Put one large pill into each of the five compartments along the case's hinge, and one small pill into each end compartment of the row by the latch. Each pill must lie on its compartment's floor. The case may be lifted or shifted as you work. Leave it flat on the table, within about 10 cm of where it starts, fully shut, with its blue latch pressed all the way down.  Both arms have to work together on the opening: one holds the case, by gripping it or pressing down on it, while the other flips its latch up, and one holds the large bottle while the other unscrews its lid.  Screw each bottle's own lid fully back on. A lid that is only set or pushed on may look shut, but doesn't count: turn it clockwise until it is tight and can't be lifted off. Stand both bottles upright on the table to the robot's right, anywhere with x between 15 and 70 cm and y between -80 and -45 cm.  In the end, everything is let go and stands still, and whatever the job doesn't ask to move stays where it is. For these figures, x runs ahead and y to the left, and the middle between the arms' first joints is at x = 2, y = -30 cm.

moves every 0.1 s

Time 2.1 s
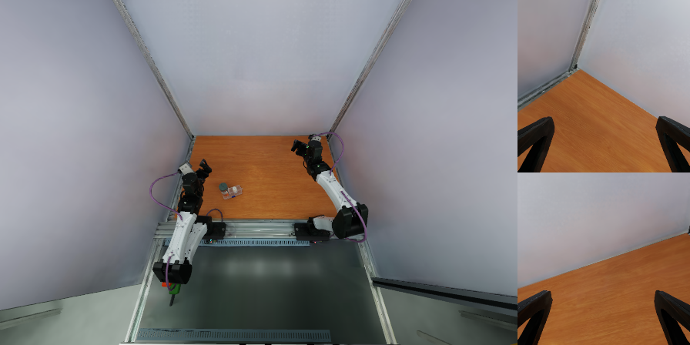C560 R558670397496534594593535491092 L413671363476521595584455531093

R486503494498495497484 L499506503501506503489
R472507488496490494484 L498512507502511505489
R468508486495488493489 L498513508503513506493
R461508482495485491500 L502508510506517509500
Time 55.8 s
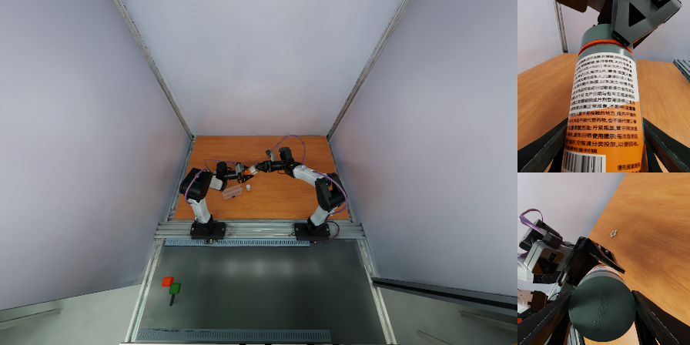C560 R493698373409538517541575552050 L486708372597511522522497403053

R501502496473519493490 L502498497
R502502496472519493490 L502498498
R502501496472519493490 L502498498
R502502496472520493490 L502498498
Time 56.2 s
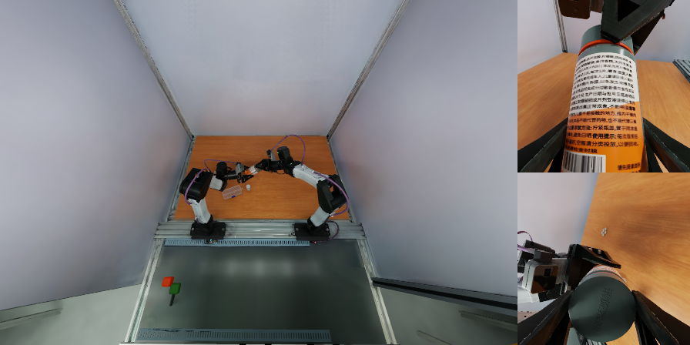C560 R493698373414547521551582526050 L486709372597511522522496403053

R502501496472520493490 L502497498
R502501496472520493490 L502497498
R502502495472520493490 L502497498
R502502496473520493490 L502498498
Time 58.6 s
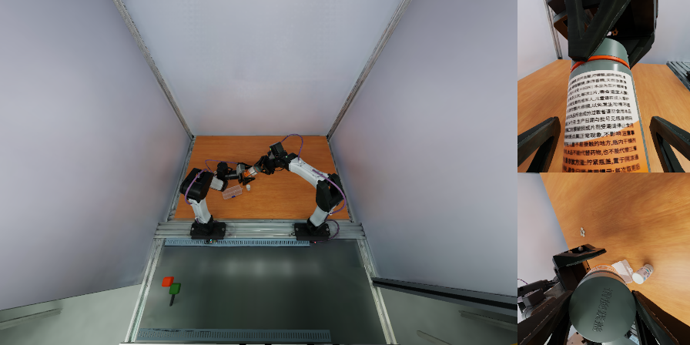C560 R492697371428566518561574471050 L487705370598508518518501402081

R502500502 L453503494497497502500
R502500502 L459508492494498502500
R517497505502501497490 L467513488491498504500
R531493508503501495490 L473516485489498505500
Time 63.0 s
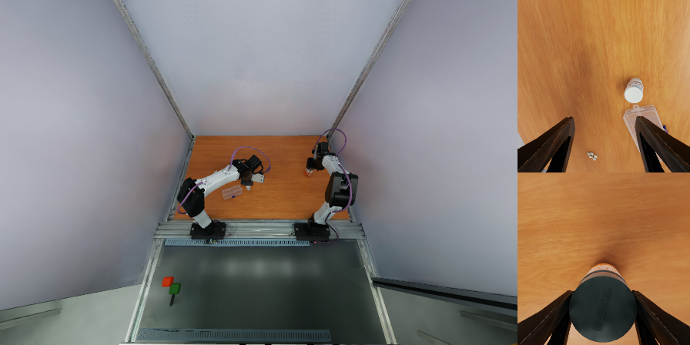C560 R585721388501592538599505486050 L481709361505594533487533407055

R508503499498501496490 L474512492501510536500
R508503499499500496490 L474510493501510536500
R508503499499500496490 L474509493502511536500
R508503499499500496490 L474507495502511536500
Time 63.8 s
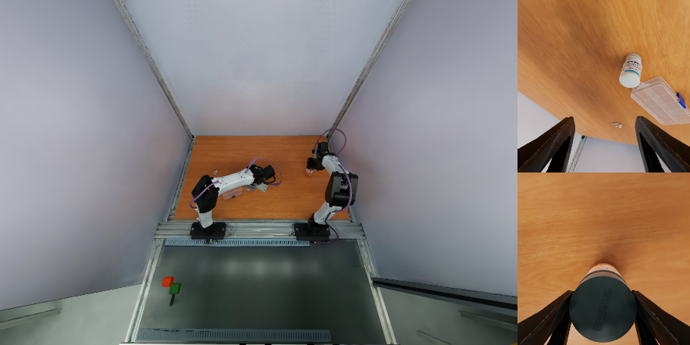C560 R586721389502592538599504486050 L482711359477587543455530416055

R506503499 L474518499495500519500
R506503499 L475518498495500518500
R506502499 L476521498494500518500
R506502499 L476517498494499517500
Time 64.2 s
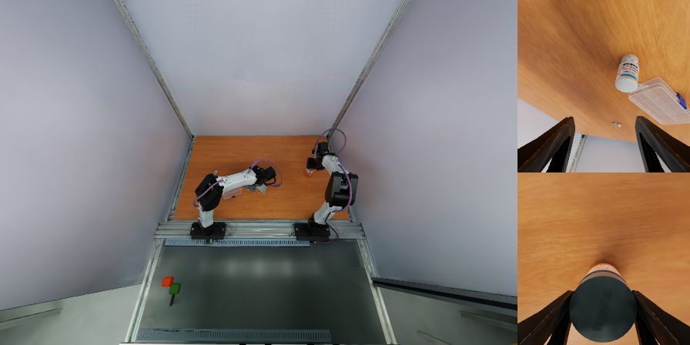C560 R586721389502592538599504486050 L482715359472587541453525415055

R506503498 L476518498494499517500
R506502499 L477514498495499516500
R506503499 L477512498496499515500
R506502499 L477509498496499514500
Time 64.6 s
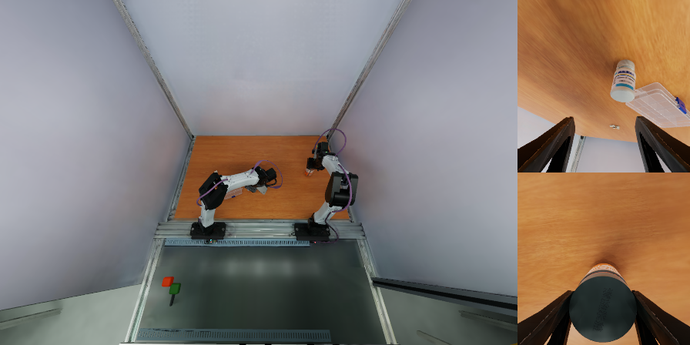C560 R586721389502592538599504486050 L482719359468587539452521415055

R506502499 L478510498496500515500
R506502499 L478512498496500515500
R506502499 L478512498496500515500
R506503498 L477510498496500515500
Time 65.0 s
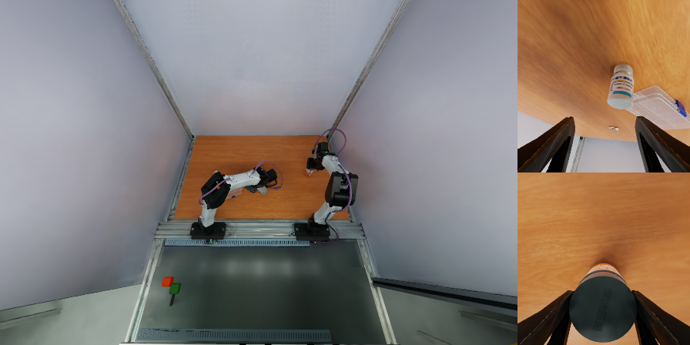C560 R586721389502592538599503487050 L482722359466586537452518414055

R505502499 L478507499496499514500
R505502499 L478504499497499513500
R505502499 L478502498497500512500
R505502498 L477502497497500512500
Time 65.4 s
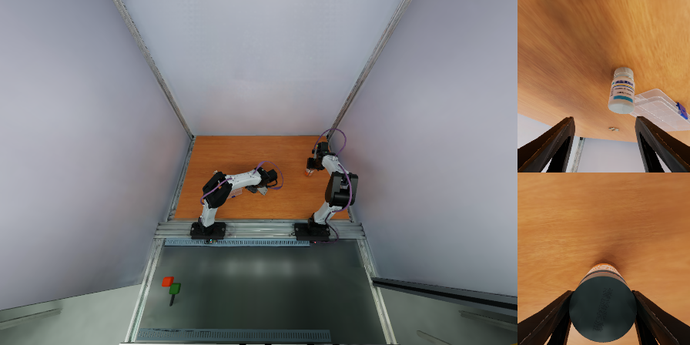C560 R586721389502592538599503487050 L482723359465586537451517414055

R505502498 L477501497497500512500
R505502498 L477502497497499512500
R505502499 L477502497497499512500
R505502498 L477501497497500512500
R504502498 L477501497497500512500
R504502498 L477501497497499512500
R504502498 L477501497497499512500
R504502498 L477502497497499512500
R504502498 L477502497497499512500
R504502498 L477502497497499512500
R503502498 L477502497497499512500
R502502498 L477502497497499512500
R501502498 L478501497497499512500
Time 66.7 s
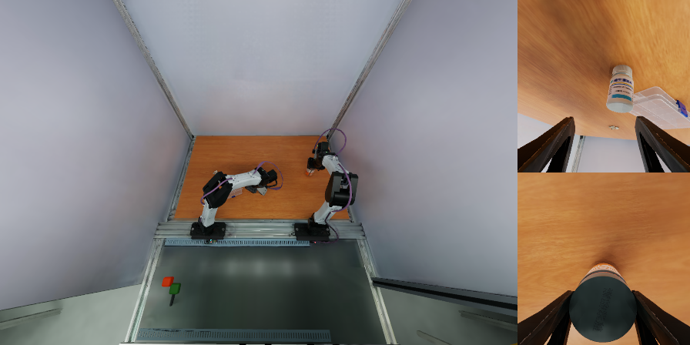C560 R587721389504592538599502486050 L481724359463585537451515414055

R501502497 L480501497497499510500
R501502497 L484499498498499507500
R500502497 L489498498499500505500
R500502497 L490498498499500504500
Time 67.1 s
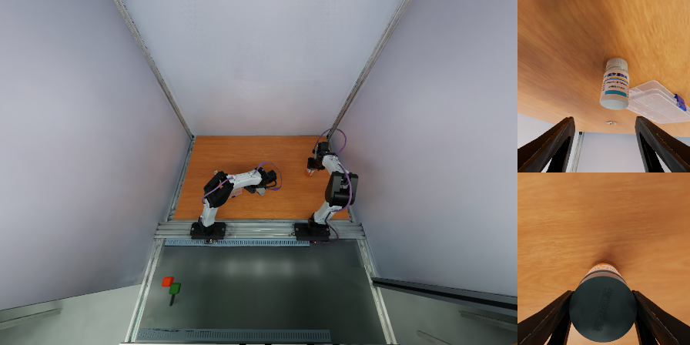C560 R587721389504592538599501486050 L479724359459584536450513414055

R500502497 L491499498498500504500
R500502497 L491499497498500504500
R500502497 L491499497498500504500
R500502497 L491499497498500504500
R500502497499501500527 L492505497497500505500
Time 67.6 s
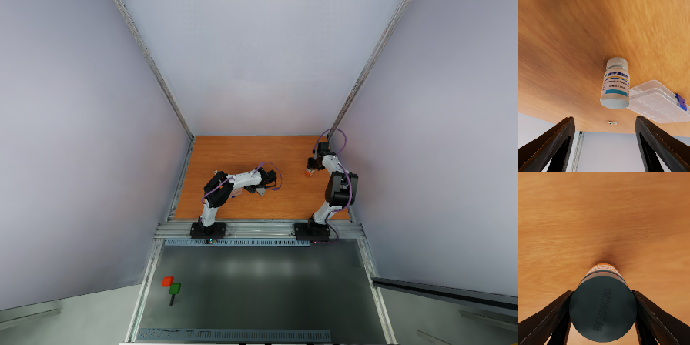C560 R587721389504592538599501486050 L479724359459583537450513414055

R500502497499501500527 L493511497495500507500
R500489498503501500525 L494516497495500508500
R498476500507500501500 L495517498495500507500
R496471501509499501500 L496511499496500505500
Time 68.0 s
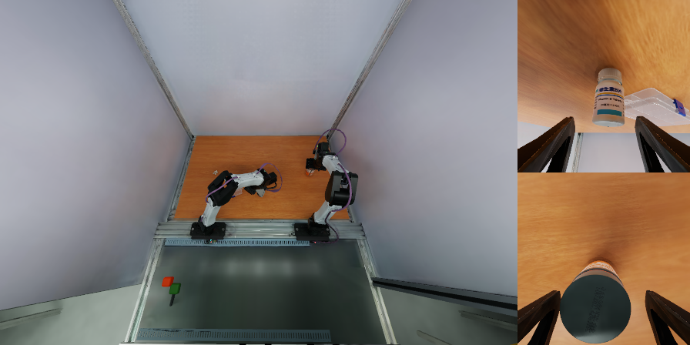C560 R588722388506593536599500485076 L478729359454582533450506414055

R495464502511499501500 L497506499497500504500
R495461503512499501500 L498504500498499503500
R495463502512499501500 L497504499498500504500
R495467502511499501500 L495504498498500504500
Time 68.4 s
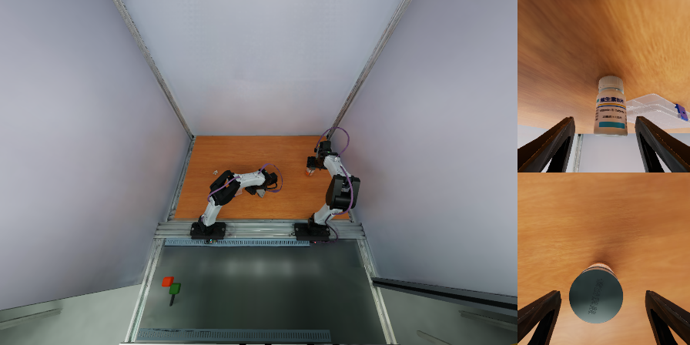C560 R588715388507591542599500485076 L478731359452582532449505414055

R495470502510499501500 L495503498498500503500
R495473502509499501500 L496502498498499503500
R495477502508499501500 L496504498498499503500
R495480502507499501500 L496507498497499504500
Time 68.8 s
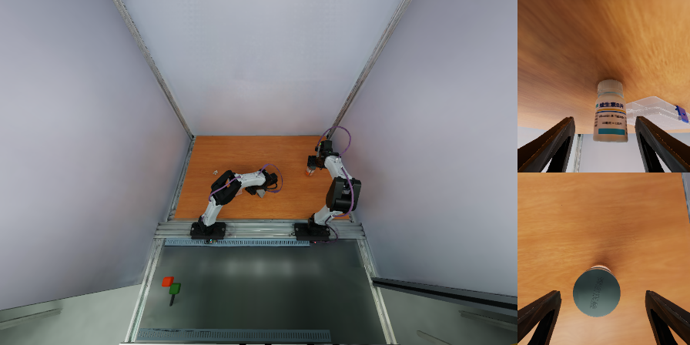C560 R589712388507589544599500485076 L478732359451581532449503414055

R495481502507499501500 L495508498497499504500
R495482502507499501500 L496505498497499504500
R494482502507499502500 L496502498498499503500
R494482502507499502500 L496499498
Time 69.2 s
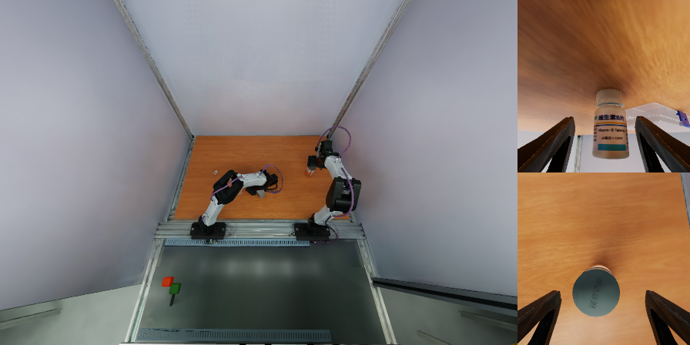C560 R589712388507589544599499485076 L478734359450581531449501414055

R494482502507499502500 L495498498
R494482502507499502500 L495499498
R494482502507499502500 L495498498
R494484502506499502500 L495498498
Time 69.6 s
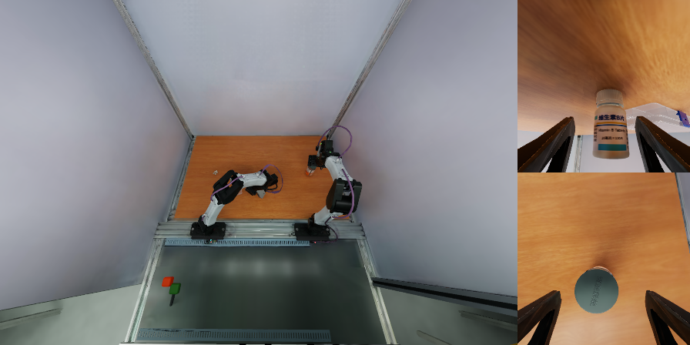C560 R589709388508588547599499485076 L478734359450581531449501414055

R495491502504499502500 L495498498
R496499502 L495498498
R496503503 L495498498
R496504503 L496499498
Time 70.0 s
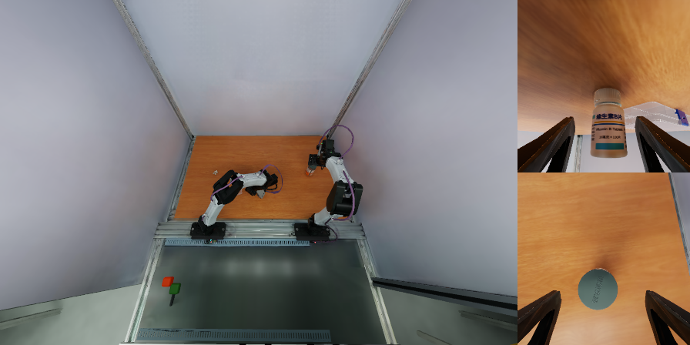C560 R588707388508587549599500485076 L477734359449581530449500414055

R496503503 L497499499
R496503502
R496503503
R496503503
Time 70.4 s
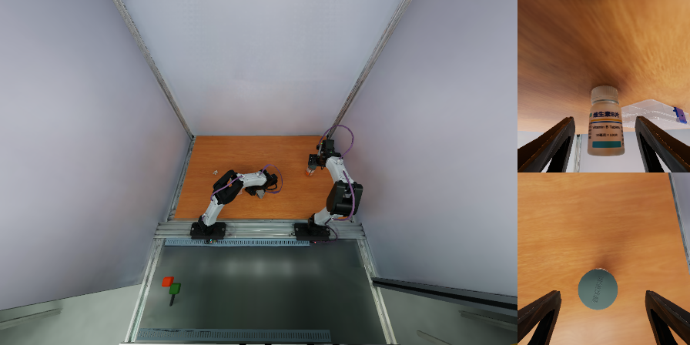C560 R588707388508587549599500485076 L477734358448580530449499414055

R496503503
R496503503
R496503503
R497503502
R498503502
R499503502
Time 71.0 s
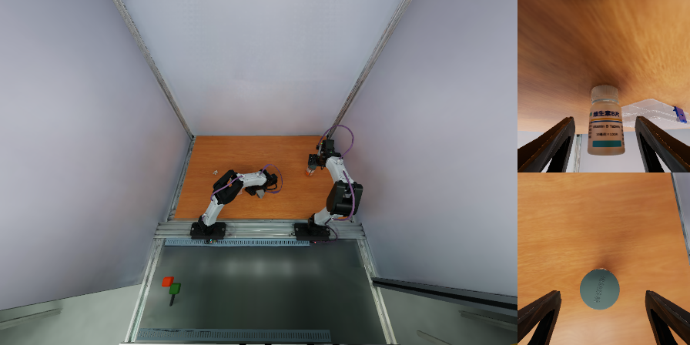C560 R588707388507587550599501485076 L477734358448580530450499414055

R499503502
R499503502
R499503502
R500503502
R500503501
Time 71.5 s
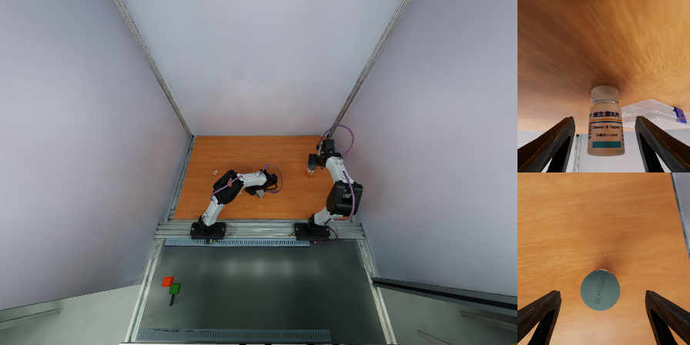C560 R588707389506586550599501485076 L477734358448580529450499414055

R500504501
R500504501
R500504501 L500500500500501500460
R500504500 L500500500500500500460
R500504500 L500500500500501500460
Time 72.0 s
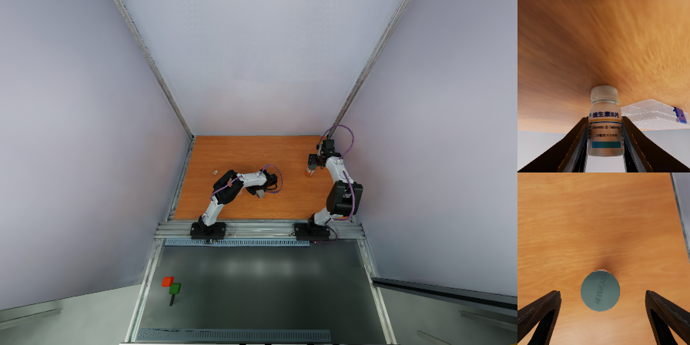C560 R588707389506586550599501485076 L477734358448580529450499414027

R500504500 L500500500500500500474
R501504500 L500500500500500500474
R500504500 L500500500500500500474
R500504500 L500485500503501496490
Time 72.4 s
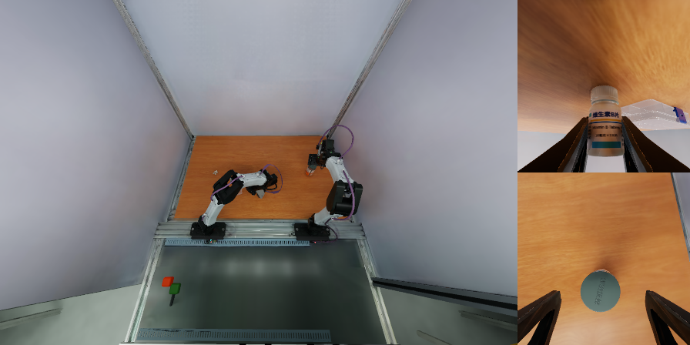C560 R588707389506586550599501485076 L477734358448580529450499414027

R500503500 L501470500506500492490
R501502500 L501468500506500491490
R500502500 L501457500508501488490
R500503500 L499454499509501487490
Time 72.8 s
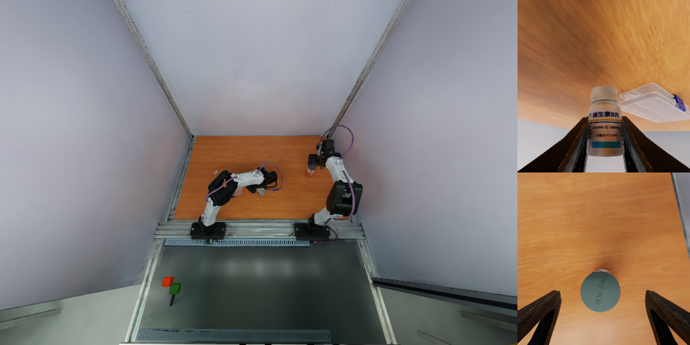C560 R588707389506586550599501485076 L478725359455582534450508414027

R500503500 L497464498507501490490
R500503499 L499466499506499488490
R500502500 L500469500506497486490
R500502499 L501478500503493482490
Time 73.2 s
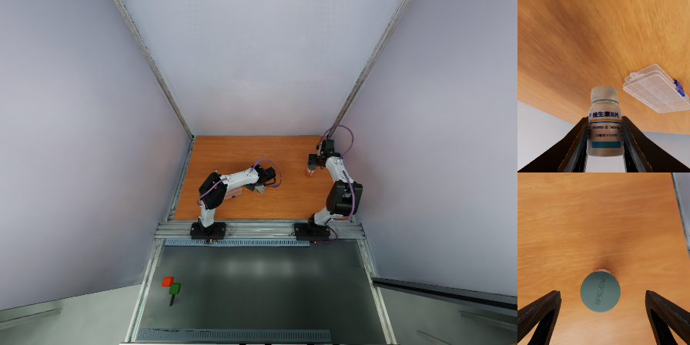C560 R588707389506586550599501485076 L478715360463584539453519414027

L503484500502490477490
L506491501500488474490
L509496501500488472490
L513497502500488471490
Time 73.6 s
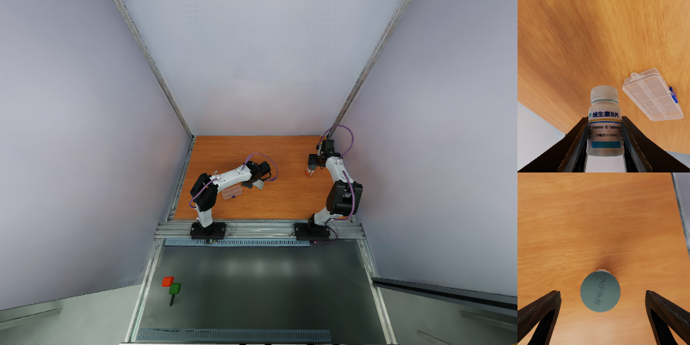C560 R588707389506586550599501485076 L476712360473590535466525409027

L516496502500488469490
R500502500 L518494503501488468490
L519494504501489468490
L519493505501489467490
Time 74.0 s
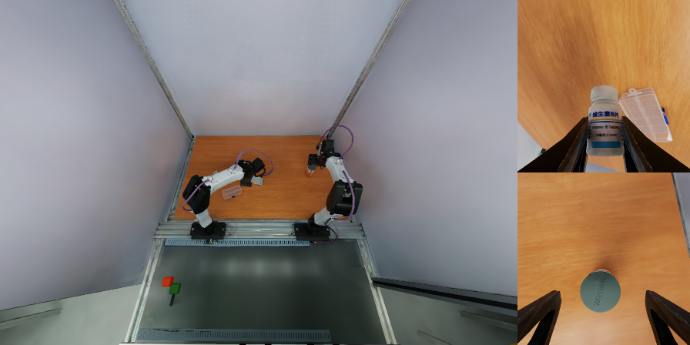C560 R588708389506586550599501485076 L476712361492595531487529405027

L521493506501490467490
R486495497500499500470 L521492506502492469490
R472490495499499500470 L521491506502494471490
R460484493499499501481 L522490506503495473490
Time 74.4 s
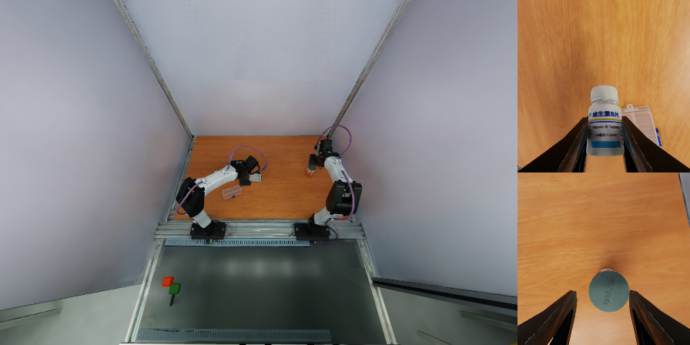C560 R583708389504587549599503487046 L477713361508595529504529404027

R467484492 L520490506503497477490
R470480490498502504500 L520489506503497477490
R470475491498502506500 L519489506503497476490
R465472491497502508500 L518489506504496475490
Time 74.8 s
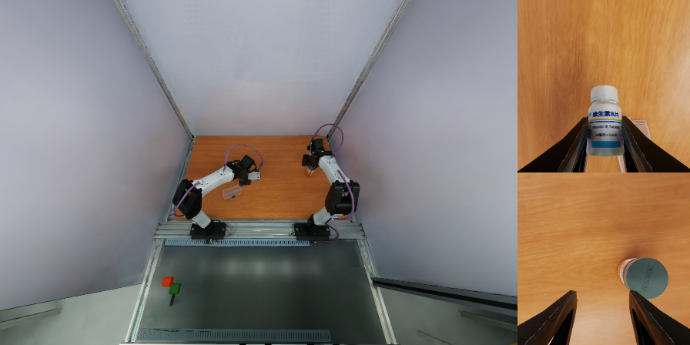C560 R572707387500589545599506488046 L479713362520594529513526404027

R456477490495499513500 L519487507504496472490
R454484486491498518500 L522485509504496469490
R467490487491499516500 L522484509505498473490
R464495487488498518500 L523483509505498471490
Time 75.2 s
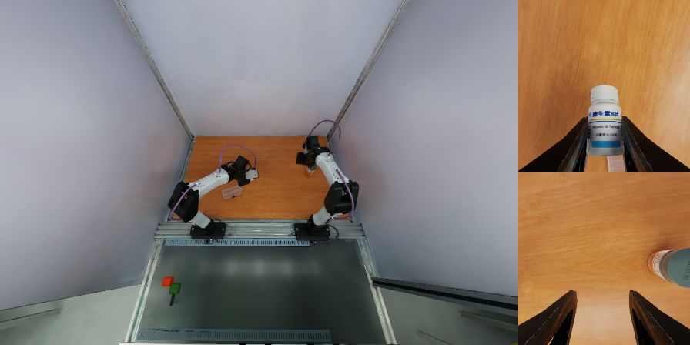C560 R560702385487590541597519489046 L480714363535589530525522406027

R458497486487496519500 L524482509505499469490
R464496488490496516500 L521482507505500473490
R459494487489495518500 L521480509506500471490
R457492486488496520500 L523477510507501469490
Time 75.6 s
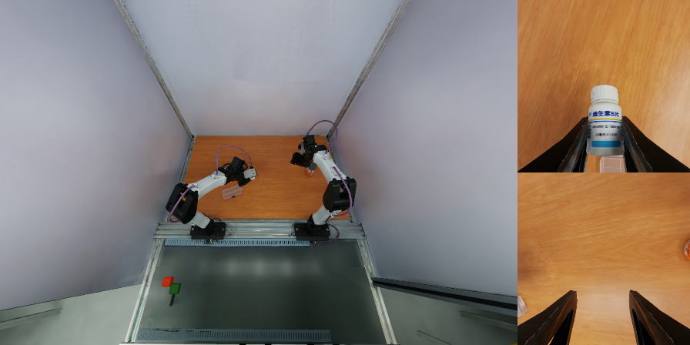C560 R550703383471590532594534489046 L481715364549582531533515407027

R465492490491496516500 L521479508507502473490
R460493488490496518500 L521477509508502471490
R456492486488495520500 L523474509509503469490
R464491489490496517500 L520476507508504473490
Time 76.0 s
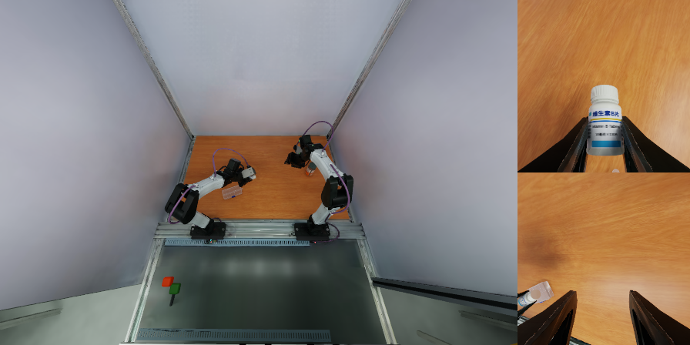C560 R540703381456587522587547488046 L483716366562572532539508408027

R459491488489495519500 L520474508509505472490
R456490487489495521500 L522472509510506469490
R464489489491496518500 L519478505509506474490
R458488489490495520500 L518481504508508473490
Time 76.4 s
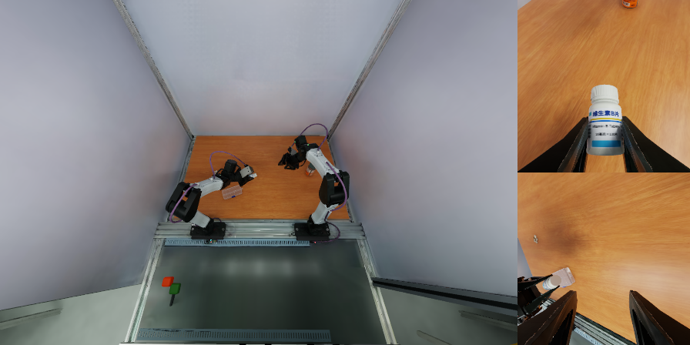C560 R530704378442581512579559485046 L485715368574558534540501409027

R455487490490495522500 L519478505510509472490
R462487493493496519500 L516477504510509476490
R460487493492495520500 L515478502510510477490
R461486493492496520500 L515473501512510477490
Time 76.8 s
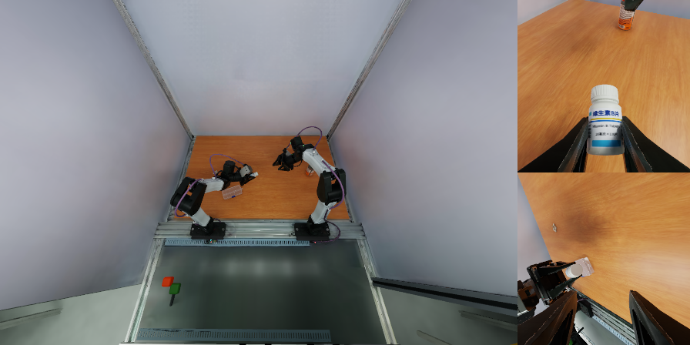C560 R520703376430571504570569481046 L488715370584544532538495408027

R463488493492496519500 L514475500512510478490
R465489492493496518500 L511479498511510481490
R469490492493496516500 L510477497511510483490
R474492492494496514500 L508476496511509485490
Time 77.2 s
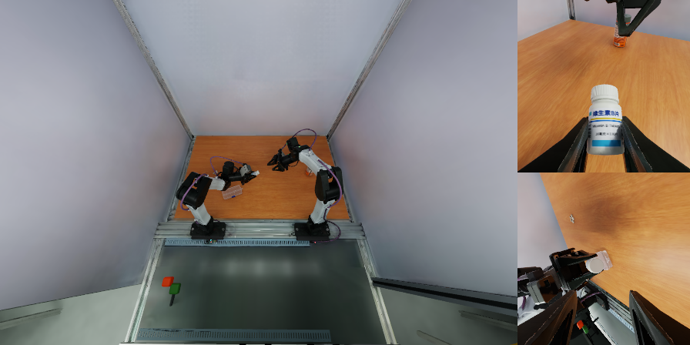C560 R511701375421561499560577479046 L490715372590532530534492406027

R478493493494496512500 L507478494510509487490
R481494492495497511500 L506480493510508489490
R483494492495497510500 L505482492509508491490
R484494492495497509500 L505484492509507491490
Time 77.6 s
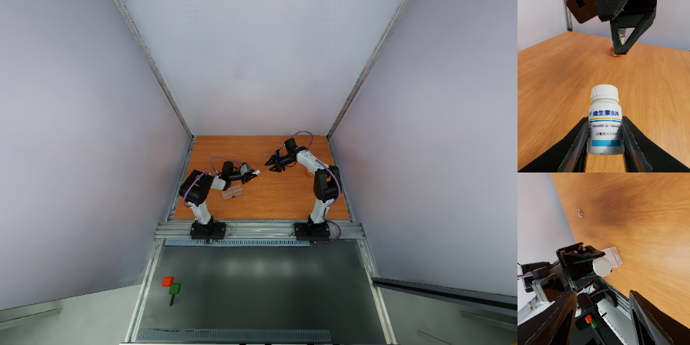C560 R507701375417555496554581476046 L491714373593526528530493405027

R486493493496497507500 L504485492508507493490
R490494494497497506500 L505487494509509490490
R493495494498497505500 L506487495510511487490
R494495494498497504500 L505486495510510488490
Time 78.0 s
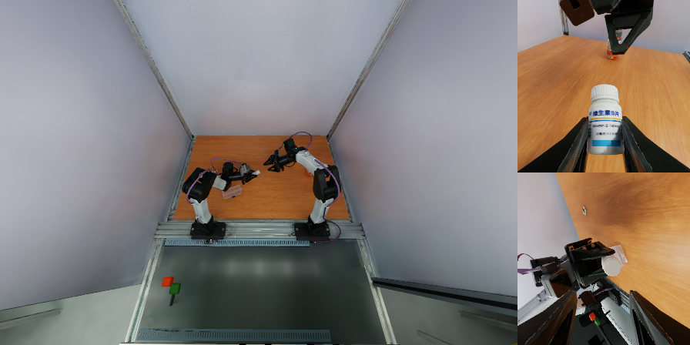C560 R505700375415552495552582475046 L492716373595521524527490404027

R495496494498497503500 L505481495511508490490
R495496494498498503500 L505471495513507491490
R495496494498498503500 L505471496513506493490
R495496494498498503500 L504476496511505494490
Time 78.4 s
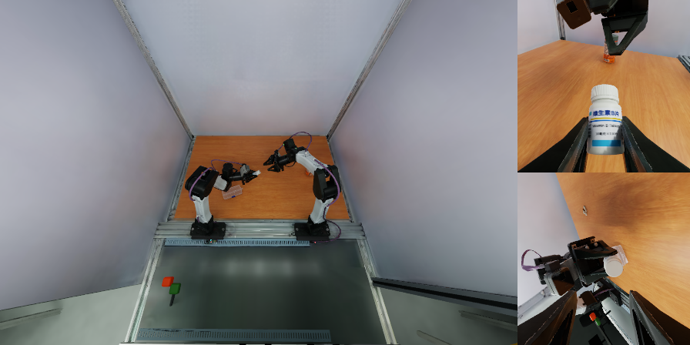C560 R505700375415552495552582475046 L492716373596517522524490403027

R495496494498497503500 L503479496510505495490
R496496494498497503500 L503479496510505495490
R496496493498497503500 L503480496510505495490
R496495493498497503500 L503480496510504495490
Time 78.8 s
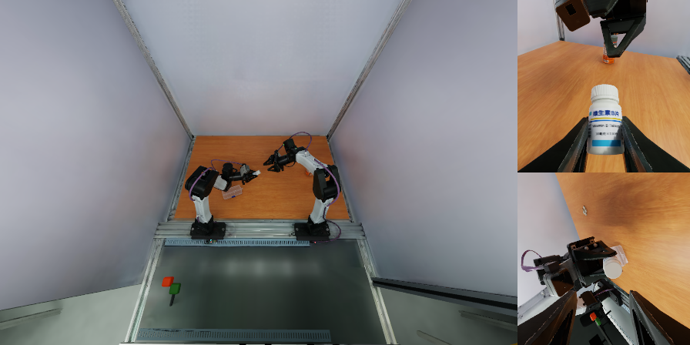C560 R505701375415552495552582475046 L492715372596517522524491403027

R496495493499497503500 L503480496510504495490
R496495493499497503500 L503481496510504496490
R496495494499497503500 L503482496509504496490
R496495494499497503500 L503482496509504496490
R496495493499497503500 L503482496509504496490
R496495493499497503500 L503482496509504496490
R496495493499497503500 L503482496509504496490
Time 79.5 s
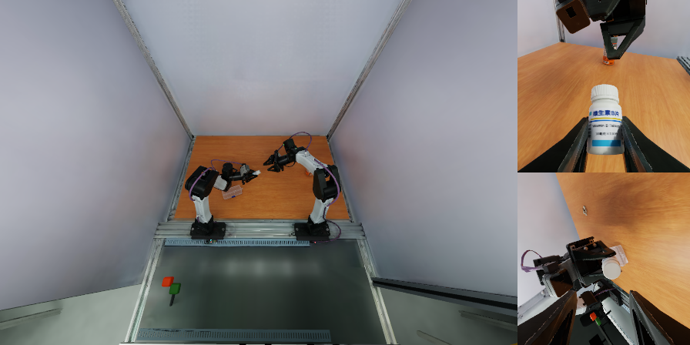C560 R505701375415552495551582475046 L492715373596516522524491403027

R496495493499497503500 L503482496509504496490
R496495493499497503500 L503483496509504496490
R496495494499498502500 L502485497508503497490
R497497495 L502488498506502498490
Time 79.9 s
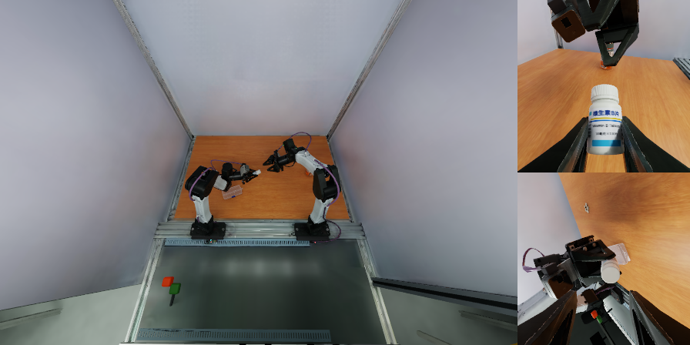C560 R504700374414550494550583475046 L493713372597513520521494402027

R498498496 L501491499504501498490
R500498497 L501491499504501498490
R500498498 L501492499504501499490
R500498498 L501493499503501499490
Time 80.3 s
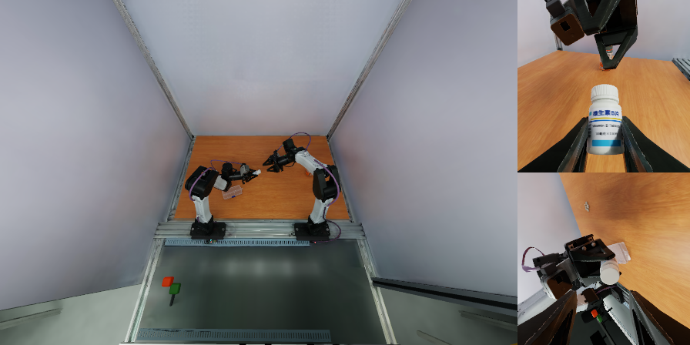C560 R504700374414550493550583475046 L493712372597512520520495402027

R500498498 L501494500503500499490
R500498498 L501493500503500499490
R500498498 L501493500503500499490
R500498498 L501494500503500499490
R500498498 L501494500503500499490
R500498498 L501494500503500499490
R500498499 L500494500503500499490
R501498499 L501494500503500499490
R501498499 L500494500
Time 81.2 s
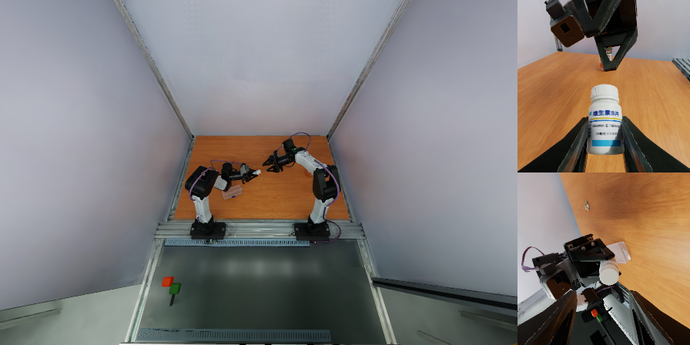C560 R504700373414550493550583475046 L493712372597512520520496402027

R501498499 L500495500
R501498499 L501495500
R501498499 L501495500
R501498499 L500495500
R501498499 L500495500
R500498500 L501495500
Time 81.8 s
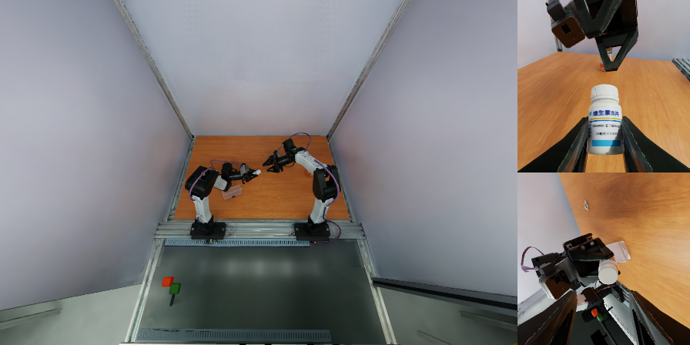C560 R504700373414550492550582474046 L493712372597512520520496402027

R500498500 L500495500
R500498500 L500495500
R500498501 L500495500
R500497500 L500495500
R500497500 L500495500
R500497501 L500495500
R500497501 L500496500
R500497501 L500496499
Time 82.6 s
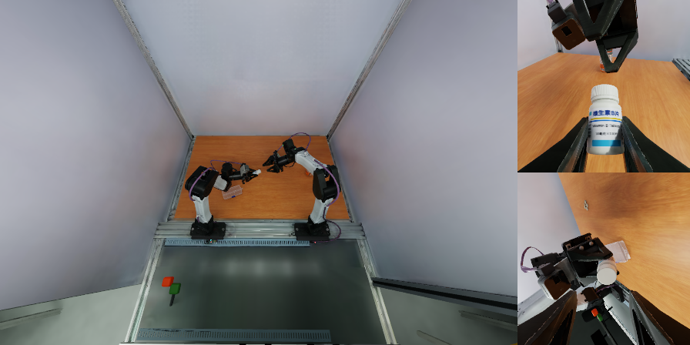C560 R504700373414550492550582474046 L493711372597511520520497402027

R500497501 L500497499
R500497501 L500497499
R500497501 L500497499
R500497501 L500498499
R500497501 L500498499
R500497501 L500498499
R500498501 L500498499
R500497501 L500498499
R500498501 L500498499
R500498501 L500498499
R500497501
R500498501
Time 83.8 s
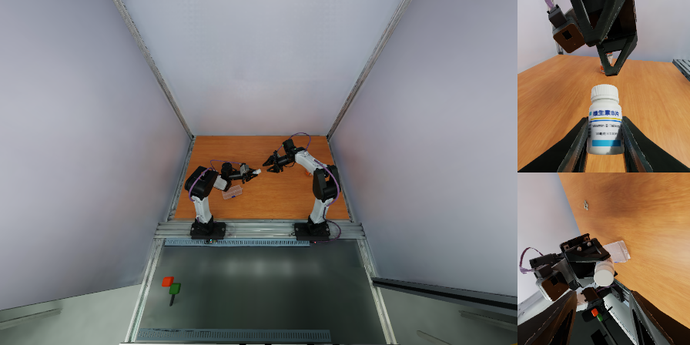C560 R504700373414550492550582474046 L493710372597511520520498402027

R500498501
R500497501
R500498501
R493502498500498500500
R487505496499496500500
R486506496499496500500
R485509497498495500500
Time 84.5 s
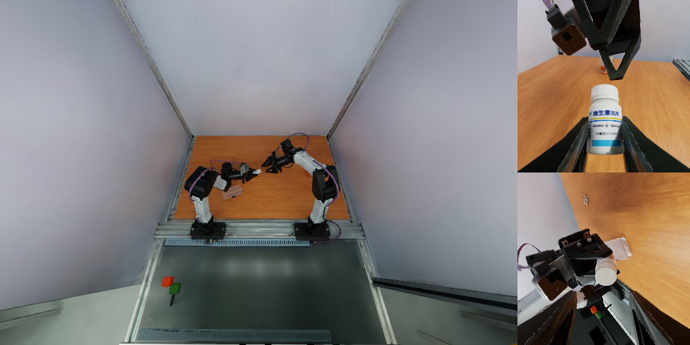C560 R501700371414550489551582476046 L493710372597511520520498402027

R487511500498496500500
R488513502498497499500
R488516501497497499500
R491514501497498499500
